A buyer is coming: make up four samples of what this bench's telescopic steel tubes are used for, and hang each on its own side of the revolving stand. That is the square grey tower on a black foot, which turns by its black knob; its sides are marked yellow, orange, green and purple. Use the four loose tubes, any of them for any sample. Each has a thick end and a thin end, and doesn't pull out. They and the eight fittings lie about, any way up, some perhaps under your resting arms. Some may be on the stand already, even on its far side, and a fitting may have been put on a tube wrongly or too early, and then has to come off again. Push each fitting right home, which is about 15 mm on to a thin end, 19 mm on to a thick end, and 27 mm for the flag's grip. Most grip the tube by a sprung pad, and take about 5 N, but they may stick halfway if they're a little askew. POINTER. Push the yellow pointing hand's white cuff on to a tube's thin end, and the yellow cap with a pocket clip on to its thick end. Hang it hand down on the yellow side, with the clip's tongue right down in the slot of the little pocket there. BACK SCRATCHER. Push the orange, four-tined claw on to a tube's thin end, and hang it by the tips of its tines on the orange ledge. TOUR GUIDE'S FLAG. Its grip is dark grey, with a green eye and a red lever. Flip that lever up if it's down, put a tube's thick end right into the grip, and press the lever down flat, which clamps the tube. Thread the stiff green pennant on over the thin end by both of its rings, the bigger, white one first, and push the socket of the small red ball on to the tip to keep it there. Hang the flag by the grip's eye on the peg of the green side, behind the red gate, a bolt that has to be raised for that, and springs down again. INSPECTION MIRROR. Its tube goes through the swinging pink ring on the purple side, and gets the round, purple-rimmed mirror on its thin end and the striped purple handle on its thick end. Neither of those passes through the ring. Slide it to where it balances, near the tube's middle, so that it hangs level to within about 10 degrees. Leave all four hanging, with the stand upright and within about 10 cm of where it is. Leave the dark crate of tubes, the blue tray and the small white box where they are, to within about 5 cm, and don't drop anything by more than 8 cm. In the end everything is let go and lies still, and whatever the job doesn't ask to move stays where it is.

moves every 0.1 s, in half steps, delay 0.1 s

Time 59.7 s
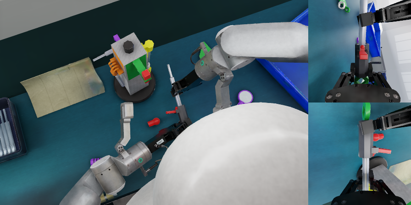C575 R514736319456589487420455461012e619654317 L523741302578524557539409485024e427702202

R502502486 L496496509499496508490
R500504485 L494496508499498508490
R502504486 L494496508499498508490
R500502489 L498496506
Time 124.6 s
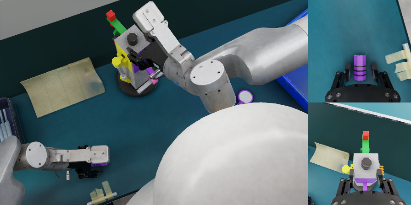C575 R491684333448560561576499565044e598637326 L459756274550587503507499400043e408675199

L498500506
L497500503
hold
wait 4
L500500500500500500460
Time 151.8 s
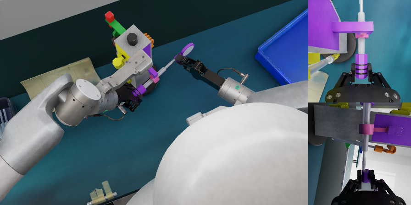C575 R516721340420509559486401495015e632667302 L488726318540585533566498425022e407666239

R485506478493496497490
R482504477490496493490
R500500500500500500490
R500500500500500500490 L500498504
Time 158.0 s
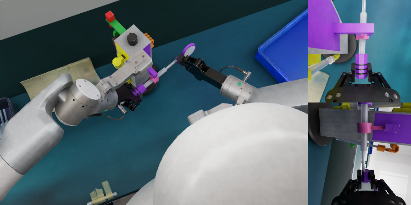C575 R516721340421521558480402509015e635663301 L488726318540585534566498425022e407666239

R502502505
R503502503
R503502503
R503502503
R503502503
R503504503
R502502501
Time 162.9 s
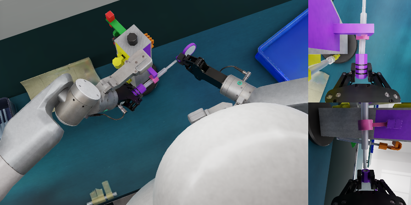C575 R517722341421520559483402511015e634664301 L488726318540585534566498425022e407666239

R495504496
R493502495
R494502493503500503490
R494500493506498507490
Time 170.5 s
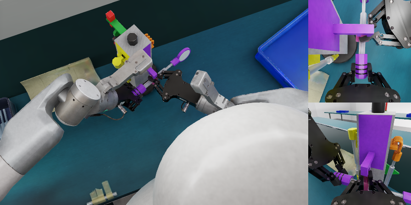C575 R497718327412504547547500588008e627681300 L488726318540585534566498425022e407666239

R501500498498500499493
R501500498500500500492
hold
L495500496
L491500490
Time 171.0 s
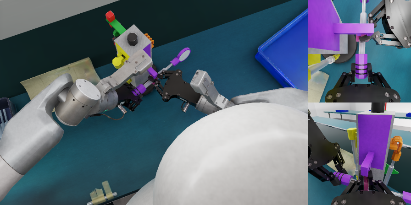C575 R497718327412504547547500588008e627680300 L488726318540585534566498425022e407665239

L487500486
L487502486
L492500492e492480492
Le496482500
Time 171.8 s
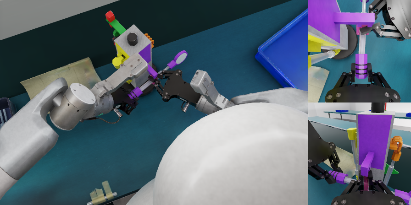C575 R497718327412504547547500588008e627680300 L485726316540585534566498425022e405663237

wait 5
R501500498500500500514 L500500500500500500514
R501500498500500500514 L500500500500500500514
R501500498500500500511 L500500500500500500512
hold
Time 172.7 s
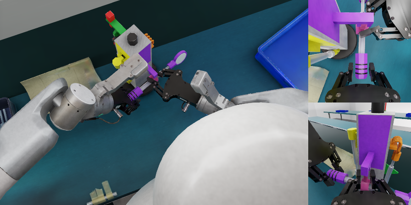C575 R497718327412504547548500588019e627680300 L485726316540585533566498425033e405662237

hold
hold
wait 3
R517500490 L489478491
R535498480 L479456482
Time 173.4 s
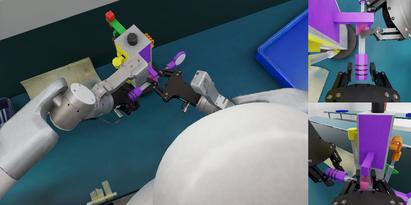C575 R498718327412504547547500588020e628680299 L485725315540585533566498425035e405662236

R539508475 L467458479
R536514472 L465472476501500503500
R532526466 L444506469
R529536463 L430532461500500504500
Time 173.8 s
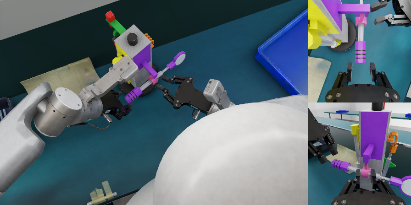C575 R505719321412504547547499588020e632678296 L479719311540585533566499424035e403658228

R523544462 L415546459
R521548461 L414546463498498499500
R515542465 L426538475
R512536472e502518481 L444530483497496497500
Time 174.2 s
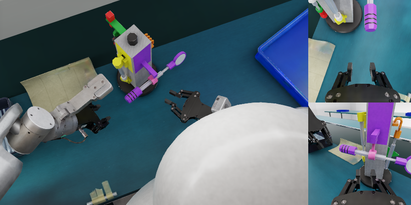C575 R509727314412504548548499588020e633679293 L464727304540585534565500424035e401655214

R504518486e503512484 L473516493
R502506496 L486508496
hold
hold
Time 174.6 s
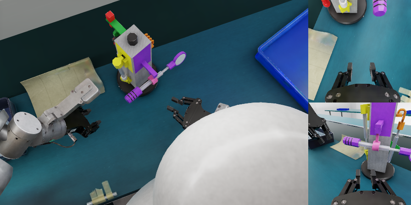C575 R511730311412504548548500588020e633681291 L459729302541585534566498425035e401654210

hold
hold
hold
hold
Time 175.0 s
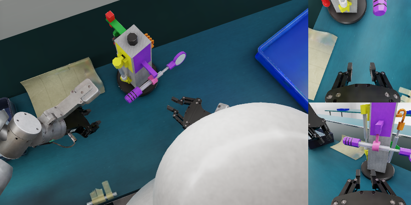C575 R510730311412504548548500588020e633681291 L459729302541585534566498425035e401654210

hold
hold
hold
hold
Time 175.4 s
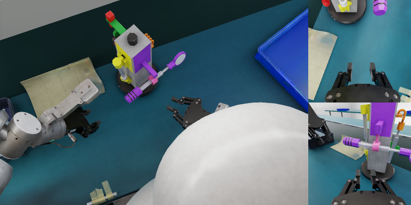C575 R510730311412504548548500588020e633681291 L458730302541585533566498425035e401654210

hold
hold
hold
hold
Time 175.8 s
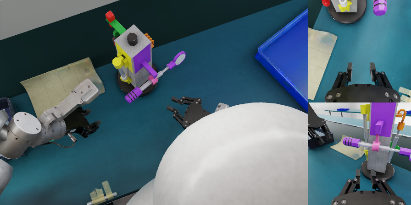C575 R510730311412504548548500588020e633681291 L458730302541585533566498425035e401654210

done
